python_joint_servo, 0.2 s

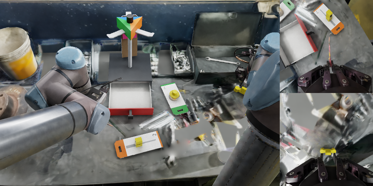R joints 62 -65 107 -146 -92 10, 619 -503 60, 20 -15 -97, 61 79 0, 40. L joints 58 -80 120 -131 -91 -95, 475 163 68, 1 -1 -100, -90 45 -2, 10. Camera 5 3 847, 59 -4 -81, -3 -100 3
right.servo_j([1.080, -1.133, 1.859, -2.547, -1.609, 0.175])
right.gripper.move(0.040)
left.servo_j([1.009, -1.391, 2.095, -2.293, -1.585, -1.663])
left.gripper.move(0.010)

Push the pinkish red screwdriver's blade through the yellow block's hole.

left.servo_j([0.887, -1.461, 2.203, -2.342, -1.586, -2.058])
left.gripper.move(0.000)
